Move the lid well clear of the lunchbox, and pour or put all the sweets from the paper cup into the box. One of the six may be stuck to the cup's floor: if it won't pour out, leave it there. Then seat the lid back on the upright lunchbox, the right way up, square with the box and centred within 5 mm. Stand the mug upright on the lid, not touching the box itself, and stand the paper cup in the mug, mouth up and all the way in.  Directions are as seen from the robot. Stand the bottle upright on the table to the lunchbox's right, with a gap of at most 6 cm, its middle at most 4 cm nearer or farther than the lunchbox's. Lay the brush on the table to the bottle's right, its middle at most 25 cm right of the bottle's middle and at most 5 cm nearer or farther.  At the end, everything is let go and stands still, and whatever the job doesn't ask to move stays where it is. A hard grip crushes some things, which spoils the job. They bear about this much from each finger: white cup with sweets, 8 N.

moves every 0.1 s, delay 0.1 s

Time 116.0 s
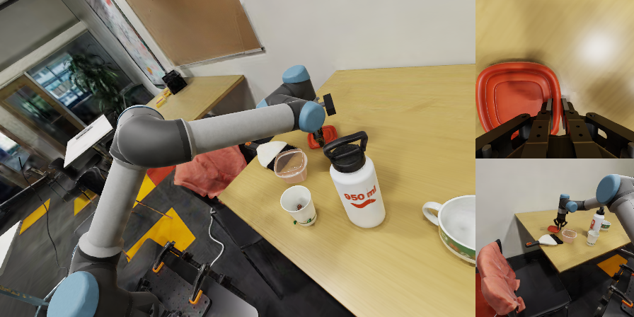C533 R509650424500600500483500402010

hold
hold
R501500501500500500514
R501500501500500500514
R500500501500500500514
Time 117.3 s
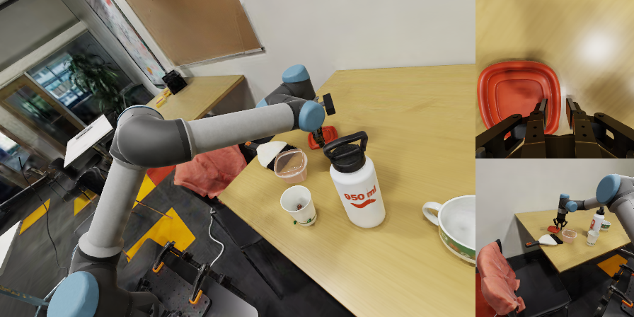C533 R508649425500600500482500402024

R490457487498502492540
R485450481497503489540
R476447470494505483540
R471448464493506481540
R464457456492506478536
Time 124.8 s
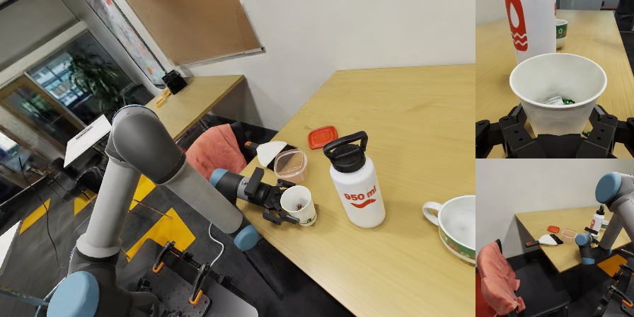C533 R476642355578540452448500415074

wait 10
R500496500
R500493500
R500483501
R500476501499499500500
R501469505495497501500
R501467508491495502500
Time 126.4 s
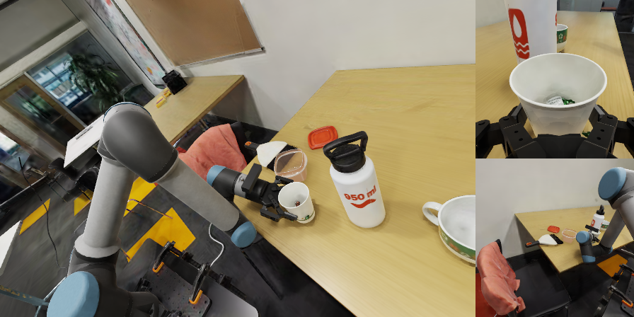C533 R476636355578540452449499414074

R502468516483492503500
R502471520478490503500
R503477526471487504500
R503482528469485505500
R503485531466484506500
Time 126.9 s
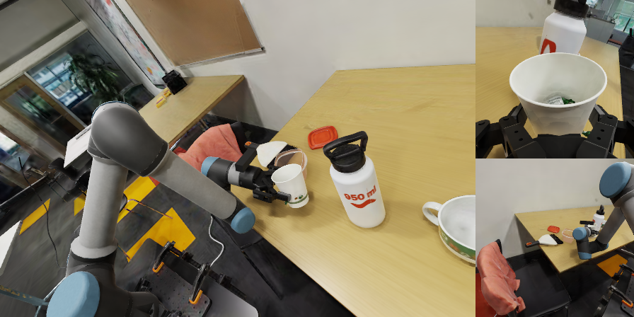C533 R478625363583530453462468413074

R503486531467484505500
R502488527471487504500
R502490523475489504500
R501493516483492503500
R501494512488494502500
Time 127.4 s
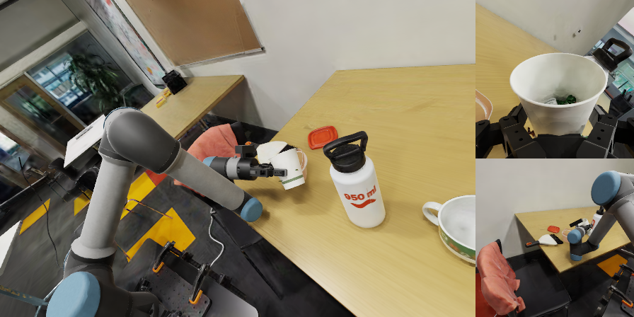C533 R479619375590517461484429431074

R500497505495497501500
R500499503
hold
hold
hold
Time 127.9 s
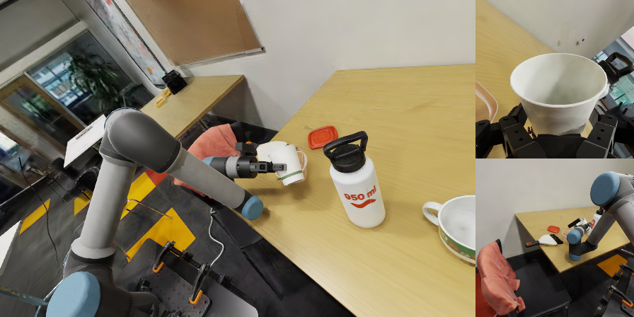C533 R479618377592516463488424436074

hold
R499498501497500501500
R499498501494499502500
R499496502488498504500
R499495504484497506500
R499494505477496508500
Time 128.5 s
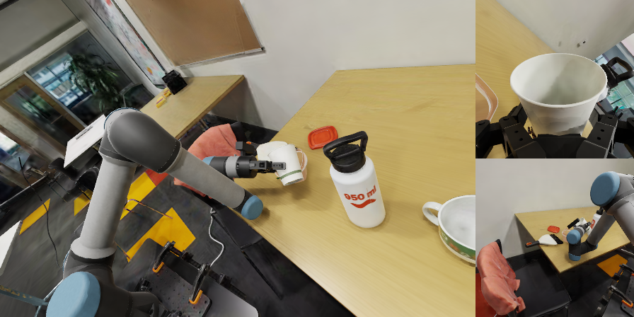C533 R479618377592516463492418444074

R499494506474496510500
R500495507472495510500
R500497508473496510500
R501497508475496509500
R501499508477496509500
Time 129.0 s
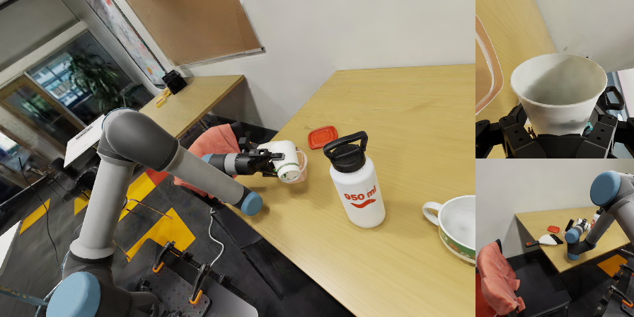C533 R479617380592515463509402481074

R501500508479496509500
R502499509480496508500
R502498509481497507500
R502497509481497506500
R501497509481498505500
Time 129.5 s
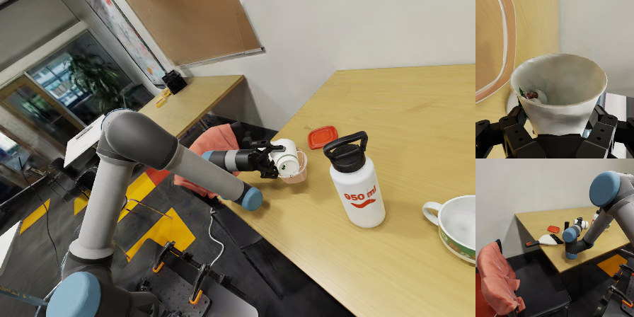C533 R480616384592516463522403513074

R501497509481497505500
R501496509481498505500
R501496509481497505500
R501496509483498504500
R501497508486498503500
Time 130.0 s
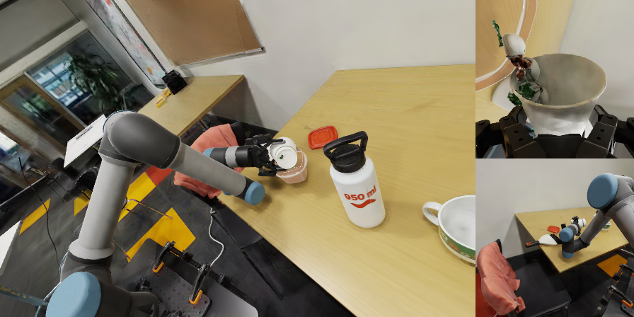C533 R480614388592512463528414542074

R501498506490499502500
R501499504493499502500
R500500501496500501500
hold
hold
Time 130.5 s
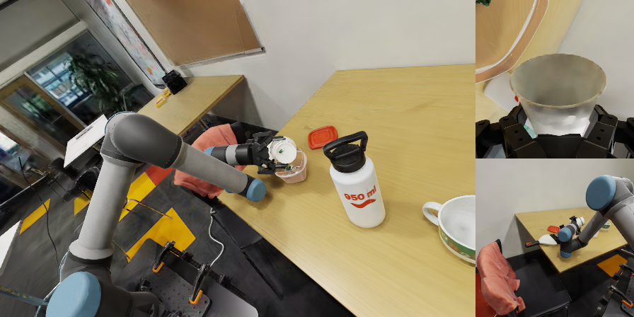C533 R481614390592510463530421553074

hold
hold
R499501499504500499500
R499502496508501498500
R499504492517502496500
